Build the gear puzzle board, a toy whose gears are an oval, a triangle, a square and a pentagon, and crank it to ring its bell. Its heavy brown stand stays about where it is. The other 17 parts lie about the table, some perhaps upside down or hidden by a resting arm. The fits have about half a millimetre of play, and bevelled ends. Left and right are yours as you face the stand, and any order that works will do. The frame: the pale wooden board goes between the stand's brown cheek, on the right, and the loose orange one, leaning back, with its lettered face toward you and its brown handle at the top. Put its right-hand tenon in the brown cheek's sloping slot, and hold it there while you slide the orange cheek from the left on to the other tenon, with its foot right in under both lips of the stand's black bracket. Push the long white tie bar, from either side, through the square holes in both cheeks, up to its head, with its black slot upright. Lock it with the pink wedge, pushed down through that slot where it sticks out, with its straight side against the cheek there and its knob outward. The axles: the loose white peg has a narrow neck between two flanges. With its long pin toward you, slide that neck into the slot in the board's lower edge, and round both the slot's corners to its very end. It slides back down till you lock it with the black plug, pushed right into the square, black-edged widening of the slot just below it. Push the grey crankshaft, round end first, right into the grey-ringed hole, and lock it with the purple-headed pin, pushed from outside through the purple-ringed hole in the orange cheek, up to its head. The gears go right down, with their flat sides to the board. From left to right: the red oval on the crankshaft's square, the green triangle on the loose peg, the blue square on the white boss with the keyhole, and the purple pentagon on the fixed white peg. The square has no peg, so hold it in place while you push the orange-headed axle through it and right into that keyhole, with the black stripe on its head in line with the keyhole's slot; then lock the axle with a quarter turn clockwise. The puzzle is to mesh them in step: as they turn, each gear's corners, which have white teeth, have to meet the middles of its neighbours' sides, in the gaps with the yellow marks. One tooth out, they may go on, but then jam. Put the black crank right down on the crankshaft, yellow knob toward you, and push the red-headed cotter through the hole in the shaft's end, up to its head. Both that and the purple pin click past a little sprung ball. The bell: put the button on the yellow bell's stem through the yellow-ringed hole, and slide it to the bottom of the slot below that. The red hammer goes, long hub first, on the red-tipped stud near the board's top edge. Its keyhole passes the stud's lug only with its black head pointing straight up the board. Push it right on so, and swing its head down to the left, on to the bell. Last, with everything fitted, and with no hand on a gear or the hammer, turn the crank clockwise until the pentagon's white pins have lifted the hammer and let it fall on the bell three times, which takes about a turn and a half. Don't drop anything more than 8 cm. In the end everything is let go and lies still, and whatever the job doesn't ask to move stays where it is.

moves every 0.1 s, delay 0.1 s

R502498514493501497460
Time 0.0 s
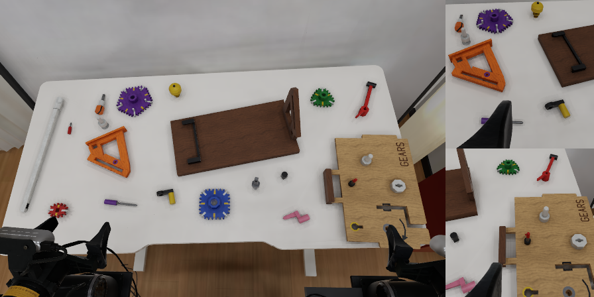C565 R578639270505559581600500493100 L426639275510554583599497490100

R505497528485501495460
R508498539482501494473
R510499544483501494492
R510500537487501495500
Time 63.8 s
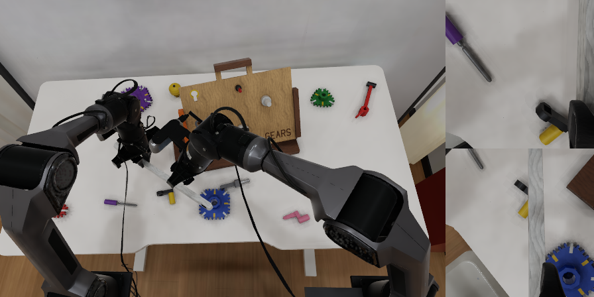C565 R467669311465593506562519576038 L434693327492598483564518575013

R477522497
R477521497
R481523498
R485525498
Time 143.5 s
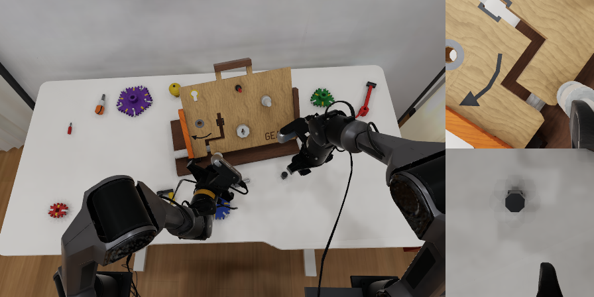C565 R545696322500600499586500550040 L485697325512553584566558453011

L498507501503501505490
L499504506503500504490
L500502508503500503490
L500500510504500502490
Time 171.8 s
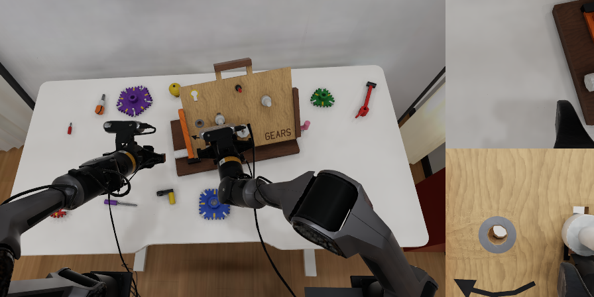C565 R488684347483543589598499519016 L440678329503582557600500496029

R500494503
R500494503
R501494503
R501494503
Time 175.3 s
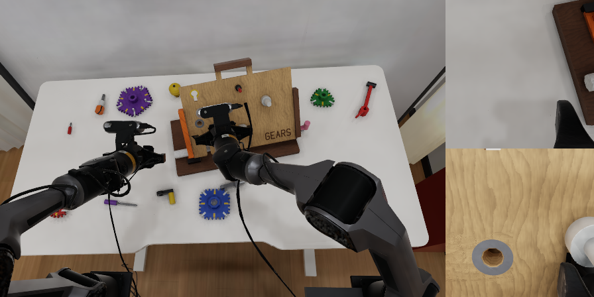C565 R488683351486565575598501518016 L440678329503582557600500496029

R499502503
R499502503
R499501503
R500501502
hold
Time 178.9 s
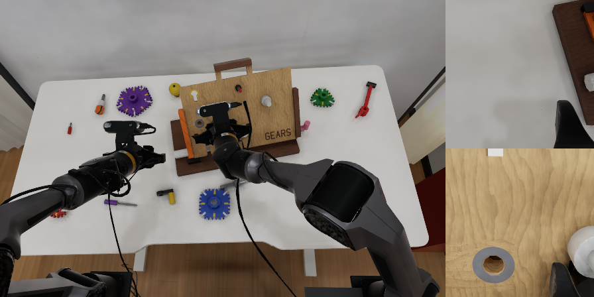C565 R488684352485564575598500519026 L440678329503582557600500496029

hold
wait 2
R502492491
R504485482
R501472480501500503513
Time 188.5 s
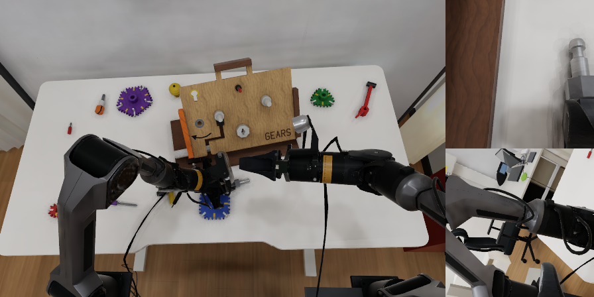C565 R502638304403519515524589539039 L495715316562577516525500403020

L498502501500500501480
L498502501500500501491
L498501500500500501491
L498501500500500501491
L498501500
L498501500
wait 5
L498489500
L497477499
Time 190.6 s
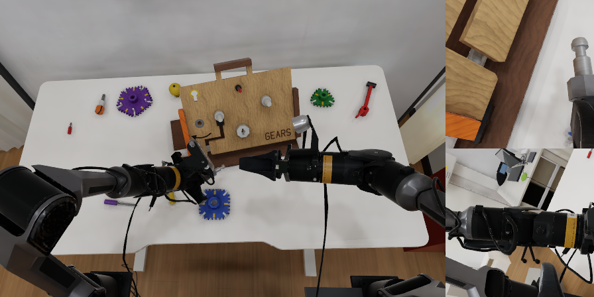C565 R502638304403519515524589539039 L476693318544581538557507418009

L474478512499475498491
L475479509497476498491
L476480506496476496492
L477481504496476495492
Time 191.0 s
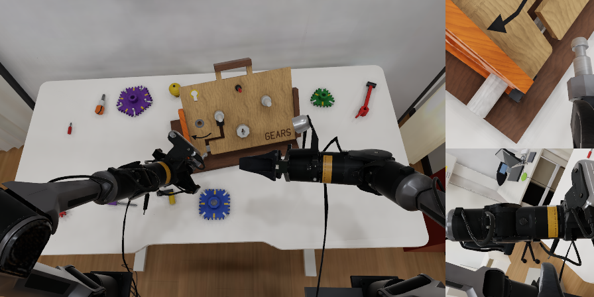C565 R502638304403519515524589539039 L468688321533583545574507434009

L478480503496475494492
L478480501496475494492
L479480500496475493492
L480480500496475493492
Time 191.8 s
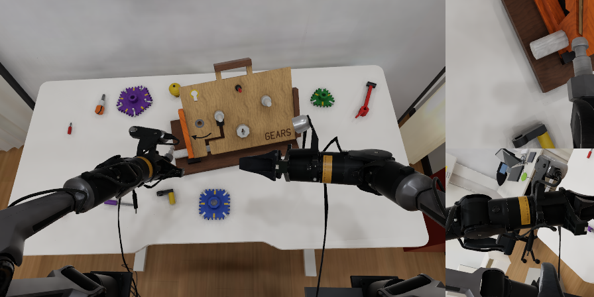C565 R502638304403519515524589539039 L453679321512588546598496481009

L510485510491481487492
L515487513490482487492
L520490518489482487492
L523492521488483488492
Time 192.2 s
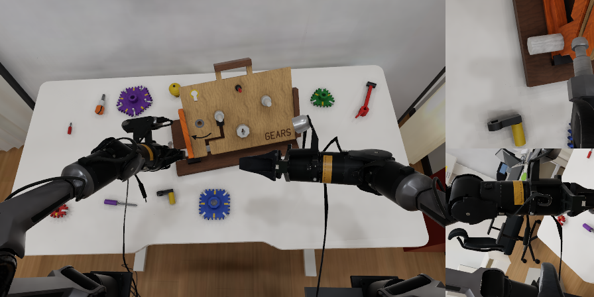C565 R502638304403519515524589539039 L456675323513592537599484504009

L526492523487483487492
L528492523487483486492
L528493521488485486492
L527493519489487487492
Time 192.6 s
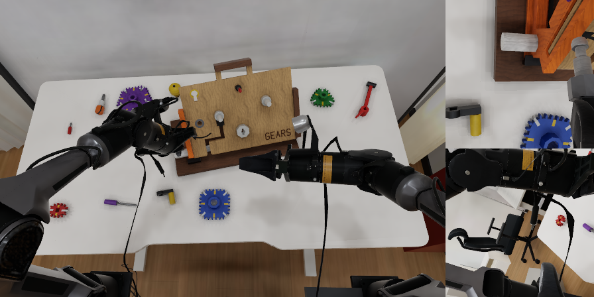C565 R502638304403519515524589539039 L464673330519595525594475524009

L523494516491489489491
L516495511495492492492
L512497511496494494492
L510498512497495494492
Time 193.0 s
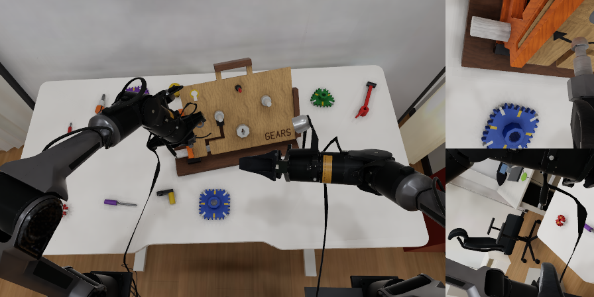C565 R502638304403519515524589539039 L471673333525595517588470536009

L510498513498495494491
L509498512498496495492
L509498512499496495491
L509497511499496495491
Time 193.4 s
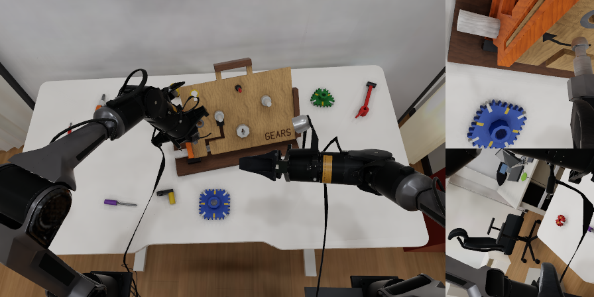C565 R502638304403519515524589539039 L473673336529595513586469541009

L509497511499496495491
L507497510499497496491
L505497508500497497491
L503497506501498498491
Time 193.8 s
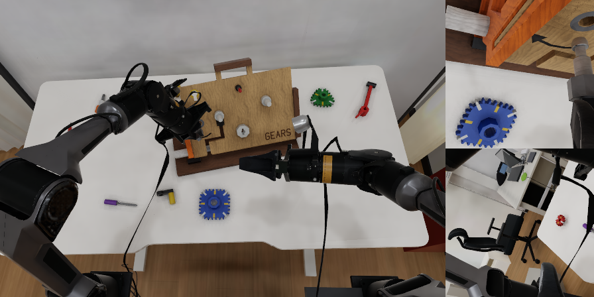C565 R502638304403519515524589539039 L475673337531594511584467544009

L502497506502498498491
L502497506502498498491
L502497506502498498491
L502497506
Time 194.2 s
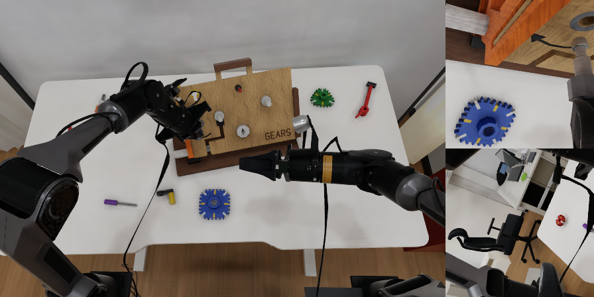C565 R502638304403519515524589539039 L475673337532594510583467544009

L502498505
L501499504
L500500503
L500500501
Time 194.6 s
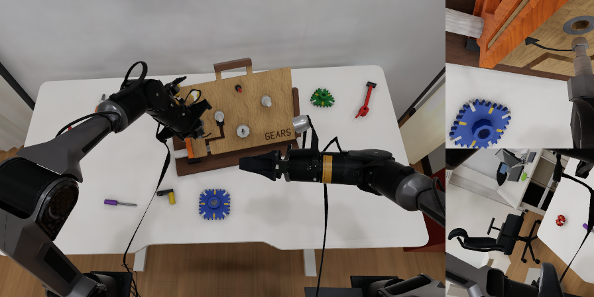C565 R502638304403519515524589539039 L476673339533594512583466544009

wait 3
L500502502
L499503504
L499503505
L499502505
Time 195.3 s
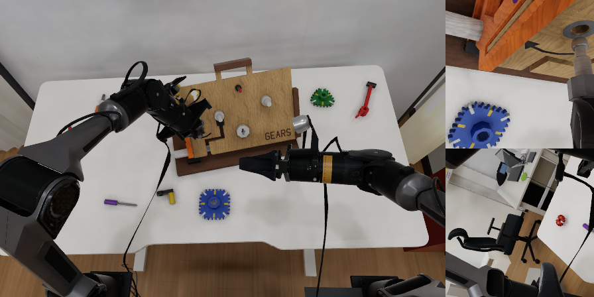C565 R502638304403519515524589539039 L476673340533594512582466545009

L500501504
L500501503
L500501503
L500501504
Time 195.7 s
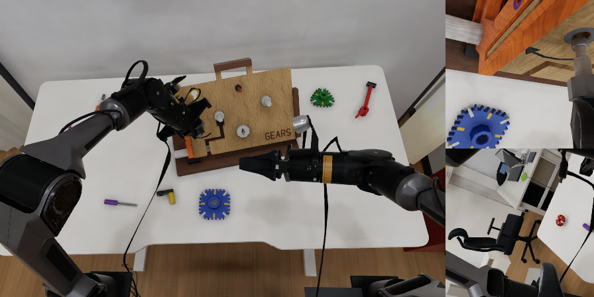C565 R502638304403519515524589539039 L475674340533594512582466545009

L500501504
L499502504
L499502504
L499502504
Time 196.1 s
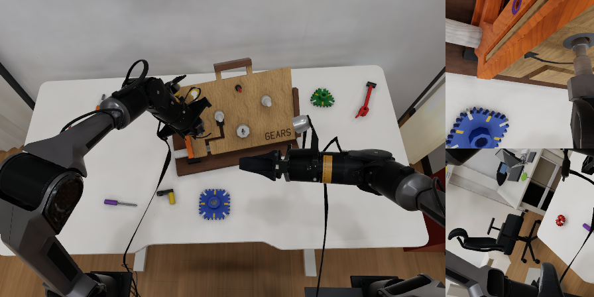C565 R502638304403519515524589539039 L475675341533594512582465545009

L499504505502500501491
L498505506502499502491
L498506506503499502491
L498506507502499502491
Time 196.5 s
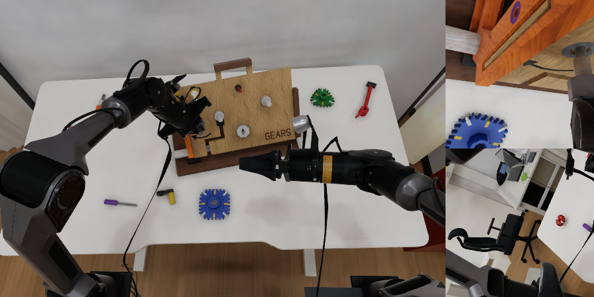C565 R502638304403519515524589539039 L475676343532594514582465546009

L498505507
L498504506
L497504506
L497505507
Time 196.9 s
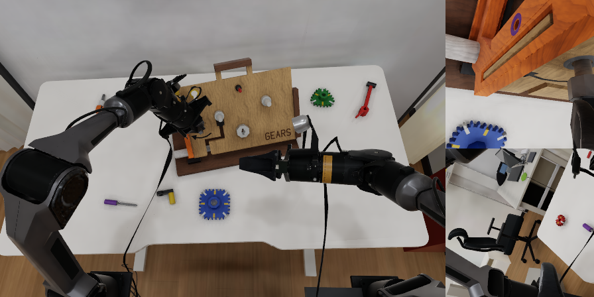C565 R502638304403519515524589539039 L475677345532594515581465546009

L497504506
L497504506
L497504507
L497504506
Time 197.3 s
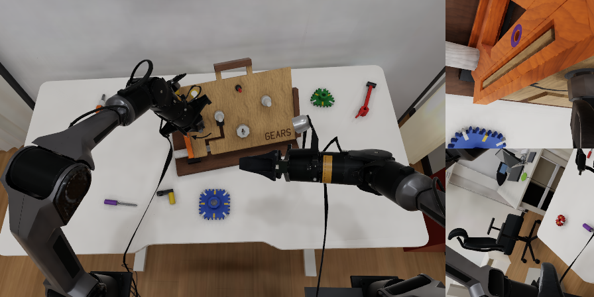C565 R502638304403519515524589539039 L475679346532594515581465547009

L497502503
L498501503
L498501503
L498501502
L498502503
L499501502
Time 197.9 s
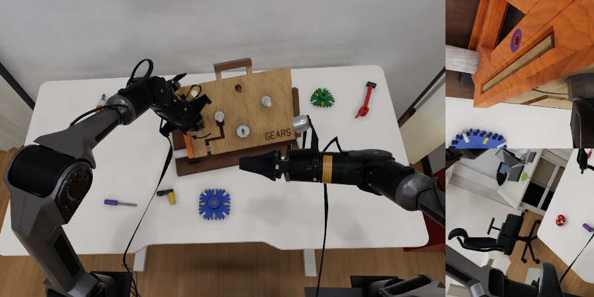C565 R502638304403519515524589539039 L475679347531594515582465546009

L499501502
L499501502
L499501502
L498502503
L498502504502500500491
L497502505
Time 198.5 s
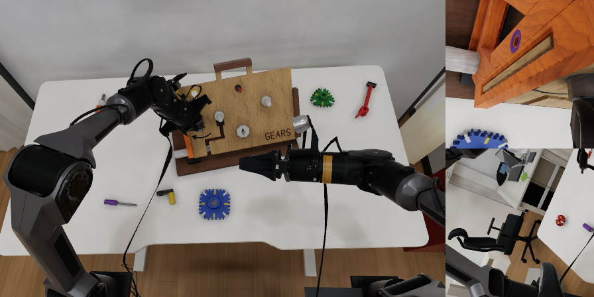C565 R502638304403519515524589539039 L475679347531594514582466545009

L496503506
L496503506
L496503506
L496503506
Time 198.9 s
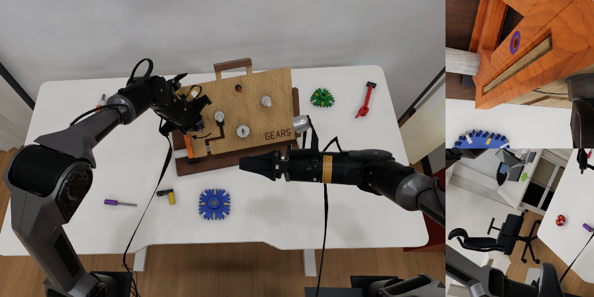C565 R502638304403519515524589539039 L475679347531594514583466544009

L496503506
L496503506
L496503506
L496503506
L496503506
L498501504
L500500501
L502500499500499499491
hold
L502499499500499499515
L502499499500499499515
L502499498500499499511
L501499498
L501499496
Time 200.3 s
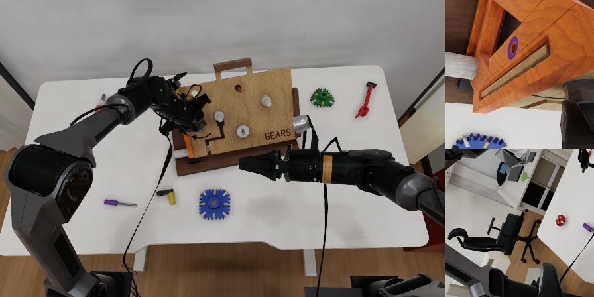C565 R502638304403519515524589539039 L475679348532594516582465545023

L501499495
L501499495
L501499495
L501500495
L501499496
L502498497
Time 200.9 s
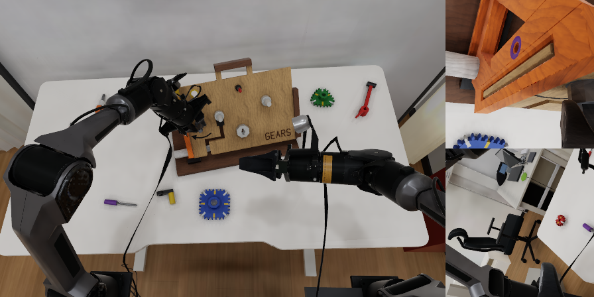C565 R502638304403519515524589539039 L474680347531594515582465545023

L502498498
L502498498
L502498498
L501499499
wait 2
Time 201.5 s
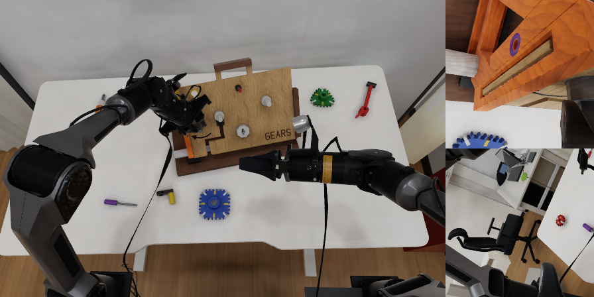C565 R502638304403519515524589539039 L475679347532594515582465545023

hold
L495489498
L489478497500499501500
L476474502500496500515
L464476508500493500515
L459481513501492500507
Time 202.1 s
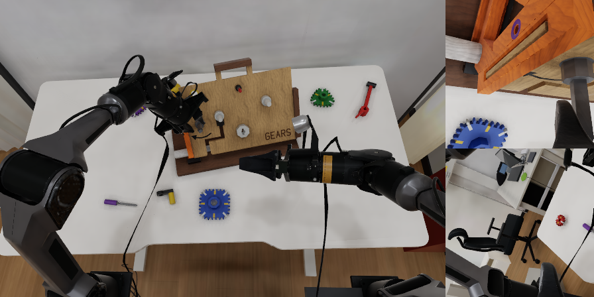C565 R502638304403519515524589539039 L470673345532594514581465548037

L456488515502492501500
L454493514501491501500
L453496513501491500500
L465498509501494500500
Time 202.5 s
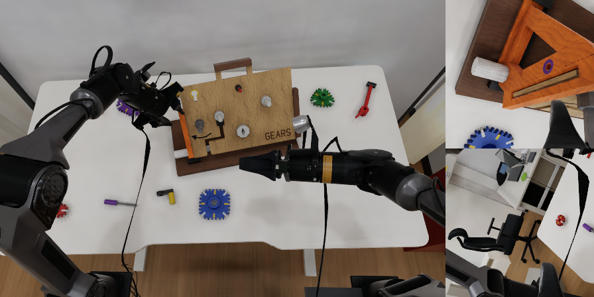C565 R502638304403519515524589539039 L458670349531594518575465555037

L466502505500494500500
L463506500498493500500
L457510499496491500500
L465508499497493500500
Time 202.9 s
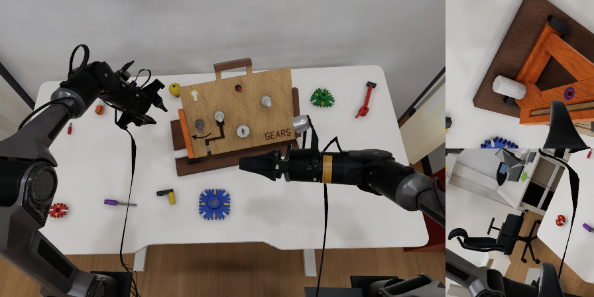C565 R502638304403519515524589539039 L445671351529594519569465563037

L466510496497494500500
L465514491495493500500
L460516489494492499500
L468513492496493499500
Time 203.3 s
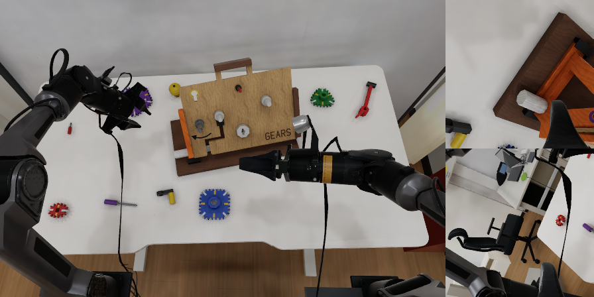C565 R502638304403519515524589539039 L434674349528594517563468571037

L469514489495494499500
L468517485494493499500
L464519481493492498500
L471516485494493499500
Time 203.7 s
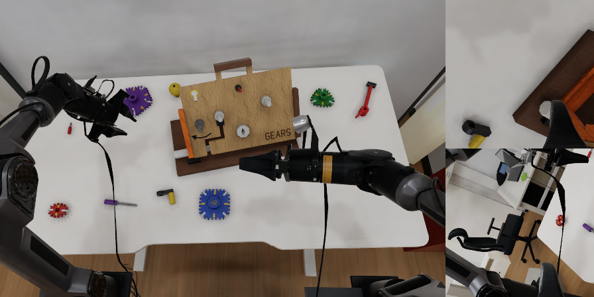C565 R502638304403519515524589539039 L424678345528595515556471578037

L473517483494493498500
L472519479493492497500
L469523475492491496500
L474519480493493497500
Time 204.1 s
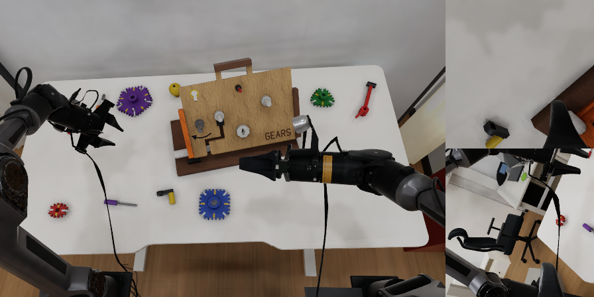C565 R502638304403519515524589539039 L415682340529595512548475584037

L477520478492494497500
L478522474492493496500
L476525468490491495500
L481521474492493495500
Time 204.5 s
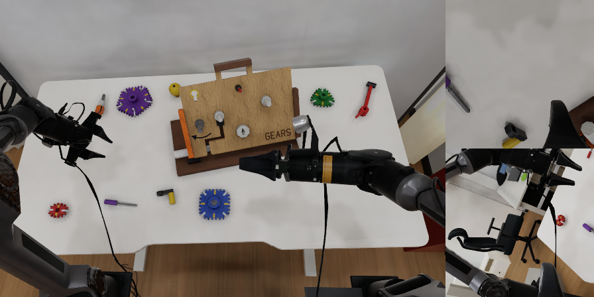C565 R502638304403519515524589539039 L407687332531595507539481590037

L484522473492493494500
L485523470491492493500
L484526464490491492500
L488520473492493494500
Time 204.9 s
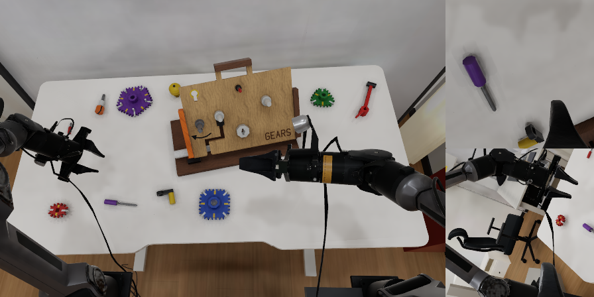C565 R502638304403519515524589539039 L401693324536593502529486595037

L492519473492494494500
L495519473492494493500
L497519471492494492500
L497518474493495493500
